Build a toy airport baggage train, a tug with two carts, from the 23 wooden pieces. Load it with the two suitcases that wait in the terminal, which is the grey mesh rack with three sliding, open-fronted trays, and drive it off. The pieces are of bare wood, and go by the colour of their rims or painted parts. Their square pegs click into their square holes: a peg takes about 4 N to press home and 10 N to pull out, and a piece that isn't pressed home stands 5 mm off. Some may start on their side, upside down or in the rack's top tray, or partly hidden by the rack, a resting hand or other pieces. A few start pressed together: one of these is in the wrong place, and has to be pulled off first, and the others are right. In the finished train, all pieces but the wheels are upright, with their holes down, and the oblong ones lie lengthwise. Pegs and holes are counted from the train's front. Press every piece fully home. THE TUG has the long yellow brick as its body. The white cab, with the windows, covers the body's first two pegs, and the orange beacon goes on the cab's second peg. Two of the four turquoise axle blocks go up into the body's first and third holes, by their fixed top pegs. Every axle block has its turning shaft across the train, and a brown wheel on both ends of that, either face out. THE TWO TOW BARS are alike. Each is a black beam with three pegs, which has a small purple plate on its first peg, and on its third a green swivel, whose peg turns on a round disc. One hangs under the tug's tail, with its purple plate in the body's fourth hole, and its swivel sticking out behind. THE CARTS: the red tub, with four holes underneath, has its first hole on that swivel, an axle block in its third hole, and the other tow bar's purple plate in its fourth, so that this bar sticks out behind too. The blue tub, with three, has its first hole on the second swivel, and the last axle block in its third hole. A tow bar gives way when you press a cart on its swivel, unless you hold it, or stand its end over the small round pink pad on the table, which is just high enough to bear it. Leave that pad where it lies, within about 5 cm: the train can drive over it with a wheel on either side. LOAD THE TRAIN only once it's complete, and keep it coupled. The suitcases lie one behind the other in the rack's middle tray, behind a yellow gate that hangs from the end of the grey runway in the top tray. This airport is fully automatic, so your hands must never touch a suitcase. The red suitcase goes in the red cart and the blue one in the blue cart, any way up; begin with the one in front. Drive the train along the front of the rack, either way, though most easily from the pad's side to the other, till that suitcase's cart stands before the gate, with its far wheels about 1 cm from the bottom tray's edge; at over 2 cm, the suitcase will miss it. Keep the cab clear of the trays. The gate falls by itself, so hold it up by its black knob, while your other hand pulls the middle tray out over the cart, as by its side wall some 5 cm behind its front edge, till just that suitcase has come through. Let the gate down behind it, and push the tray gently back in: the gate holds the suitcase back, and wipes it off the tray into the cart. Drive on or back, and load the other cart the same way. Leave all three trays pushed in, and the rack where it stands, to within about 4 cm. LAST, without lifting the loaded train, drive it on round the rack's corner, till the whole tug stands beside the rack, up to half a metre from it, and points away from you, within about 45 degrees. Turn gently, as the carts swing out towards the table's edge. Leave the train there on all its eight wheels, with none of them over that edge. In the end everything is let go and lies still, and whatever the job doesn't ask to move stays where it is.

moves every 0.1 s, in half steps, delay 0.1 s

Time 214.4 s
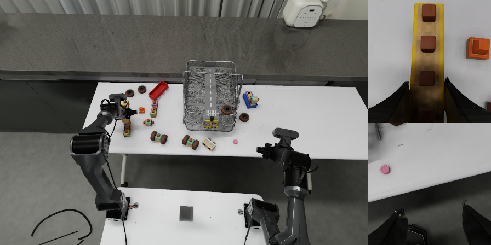C558 R586687330512585551597500476055 L419718397495588548600500510031

R512496514506500494500 L499496501
R512496514506500494500 L499496501
R512496514504500496500 L499496501
R512498514504500496500
R512498514504502496500 L500498503
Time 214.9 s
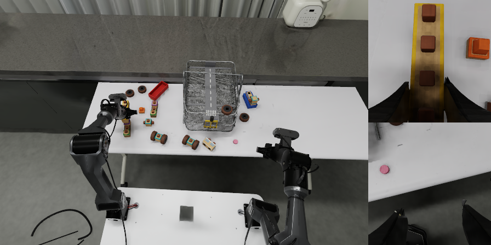C558 R586687330513585551597500476055 L419718397495588548600500510031

R512496514506502494500 L500500503
R512496514506502494500 L499502501
R510496515504500496500 L499504501
R510498515504502496500 L500506500
R510498515504502496500 L500506500
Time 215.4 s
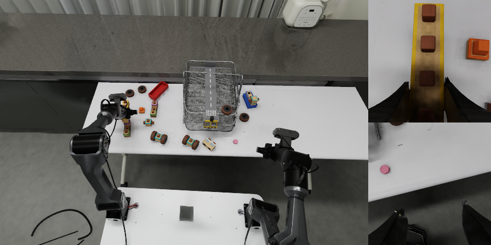C558 R586687330512585551597500476055 L419718397495587549600500510031

R510496515506502494500 L500508500
R512496514506502494500 L500508500
R512496514506502494500 L500508500
R512498514504500496500 L500508500
R512498514504500496500 L500506500
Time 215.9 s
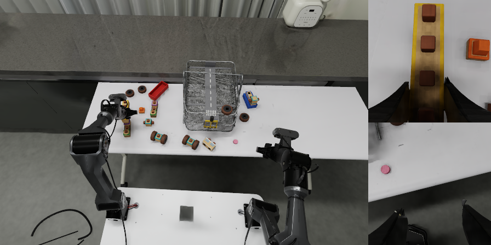C558 R586687330512585552597501476055 L419718397495587549600500510031

R512498514504502496500 L500506500
R512496514506502494500 L500506500
R512496514506502494500 L500506500
R510498515504502496500 L499506501
R510498515504502496500 L499506501
R512498514504502496500 L500506500
R512496514506502494500 L500504500
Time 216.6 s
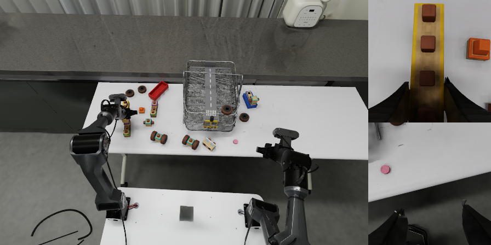C558 R586687330512585552597501476055 L419718397495587549600500510031

R512496514504500493500
R512498514504500496500
R512498514504502496500
R512496514506502494500
R512496514506502494500
R510498515504500496500
R510498515503502494500
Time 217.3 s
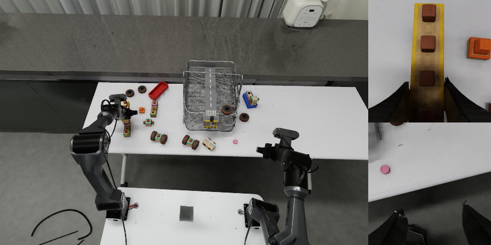C558 R586687330512585552597500476055 L419719397495587549600500510031

R512498514504502496500
R512496514506502494500
R512496514506502494500
R512496514504502496500
R512498514504500496500
R512498514506500494500
R512496514506502494500
R512498514504502496500
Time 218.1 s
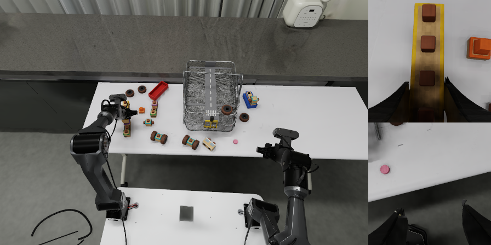C558 R586687330512585551597500476055 L419719397495587549600500510031

R510498515504502496500
R510498515504500496500 L500502500
R510496515504502496500 L500504500
R510496515504502496500 L499506501
R512496514506502494500 L500508500
R512496514506500494500 L500506500
R512496514506500494500
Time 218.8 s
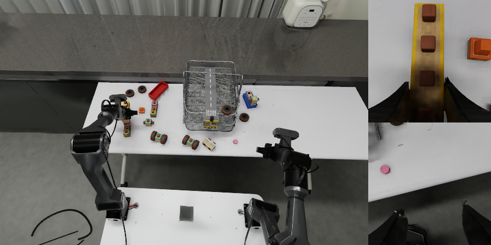C558 R586687330512585551597500476055 L419719397495587549600500510031

R512496514504502496500
R512496514504502496500
R512496514504502496500
R512496514506502494500
R512496514506502494500
R512496514504502496500
R512498514504502496500
R512498514504502496500
R512496514506502494500
R512496514506502494500
R512496514504502496500
R512498514504502496500
R512498514504500496500
R512496514506502494500
R512496514506502494500
R512498514504502496500
R512498514504502496500
R510498515503500494500
R510498515504500496500
R512496514506500494500
R512496514506502494500
R512496514506502494500
R510498515504502496500
R510498515504502496500 L500502500
R512498514504502496500 L500504500
R512496514506502494500 L501506501
R512496514506500494500 L500508503
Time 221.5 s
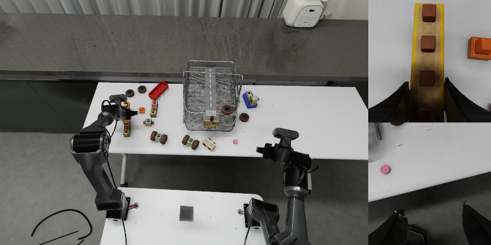C558 R586687330512585552597500476055 L419720397495587549600500510031

R512496514504500496500 L503526489493500499490
R512498514504502496500 L505546474484502499490
R513498515504502496500 L505556466479500499490
R512496514506502494500 L505566457474500498490
R512496514506502494500 L503564453470500499490
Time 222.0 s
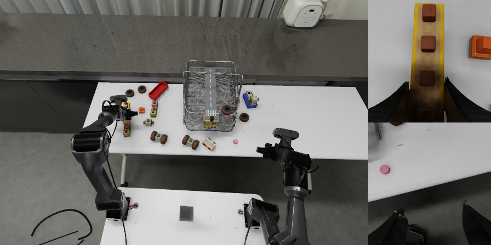C558 R586687330512585551597500476055 L419721397495587548600500510031

R512496514504502496500 L503566450466500498490
R510498515504502496500 L502566449469500495490
R510498515504502496500 L502566449473500491490
R510496515504502496500 L504564449477500495490
R512496514506500494500 L507566449479500499490
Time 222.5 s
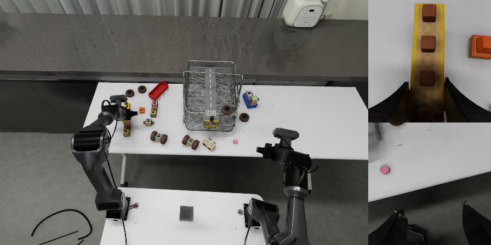C558 R586687330512585551597500476055 L419721397496588548600499509031

R512496514506500494500 L506566450476498505490
R512496514506500494500 L503566450470498508490
R512496514504502496500 L501542467479498502490
R512498514504502496500 L498520484489498497490
R512498514504502496500 L497508492494500497490
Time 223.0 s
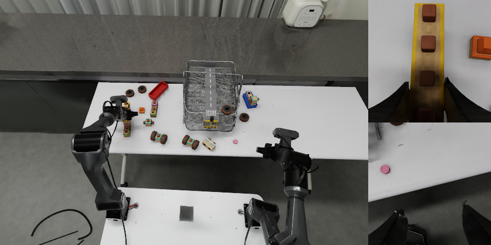C558 R586687330512585551597500476055 L419721397494587549599501510031

R512496514506502494500 L499498499499502499490
R512496514506502494500
R512498514504502496500
R512498514504502496500
R512498514504502496500
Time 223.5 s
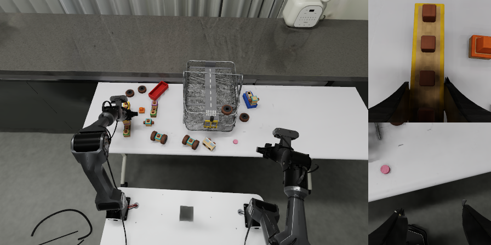C558 R586687330512585552597500476055 L419721397495587549600501509031

R512496514504502496500
R512498514504502496500
R512496514506502494500
R512496514506502494500
R512498514504502496500
